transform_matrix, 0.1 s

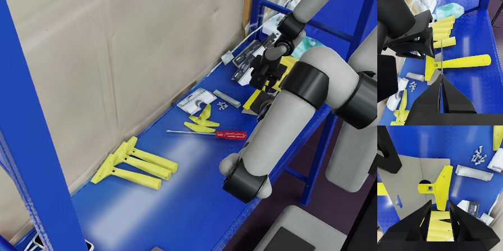R 353 -147 54, 9 8 -99, 98 16 10, 36. L 285 -79 71, 37 -72 -59, -91 -16 -38, 1. Camera -144 867 1081, 42 -53 -74, -79 -62 0
right matrix: -0.171 0.982 0.086 0.353 0.983 0.164 0.078 -0.147 0.063 0.098 -0.993 0.054; gripper: 0.036
left matrix: -0.178 -0.912 0.370 0.285 -0.675 -0.161 -0.720 -0.079 0.716 -0.378 -0.587 0.071; gripper: 0.001

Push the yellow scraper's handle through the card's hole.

right matrix: -0.168 0.984 0.062 0.374 0.984 0.164 0.064 -0.157 0.052 0.072 -0.996 0.087; gripper: 0.037
left matrix: -0.177 -0.912 0.371 0.285 -0.676 -0.162 -0.719 -0.079 0.715 -0.378 -0.588 0.071; gripper: 0.000
